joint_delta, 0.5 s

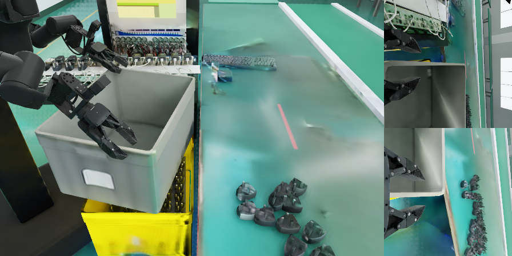R joints 86 -14 -56 -129 -88 14 -26, 37 -668 161, 37 -61 -70, -86 -51 0, 62. L joints -20 20 -57 -128 34 57 15, 333 -184 171, 45 -75 -49, -86 -51 0, 61. Camera -255 -1231 687, 56 58 -59, 72 -70 0

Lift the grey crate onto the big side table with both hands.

R487473539527515472496438 L505508486519485474493439
